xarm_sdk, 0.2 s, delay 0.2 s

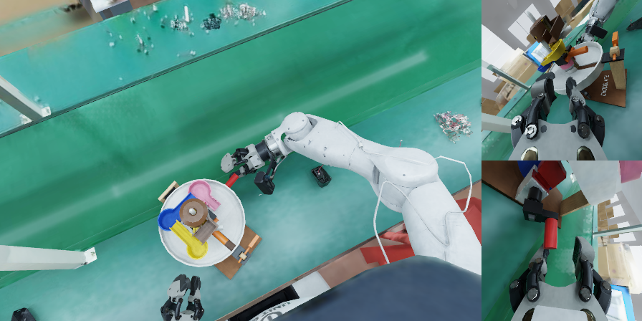R 462 -71 70, 1 94 -34, 51 29 81, 47. L 228 129 206, 84 -54 -4, -46 -66 -59, 20. Camera 216 4 910, 29 -14 -95, -44 -90 0
right.set_servo_cartesian([461.6, -70.8, 69.7, 112.4, -28.5, 168.5])
right.set_gripper_position(333)
left.set_servo_cartesian([227.6, 128.7, 205.7, -93.7, -53.6, -120.0])
left.set_gripper_position(138)

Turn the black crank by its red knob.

right.set_servo_cartesian([460.5, -71.4, 81.8, 112.3, -28.2, 168.6])
left.set_servo_cartesian([227.6, 128.7, 205.6, -93.6, -53.6, -120.2])
left.set_gripper_position(139)
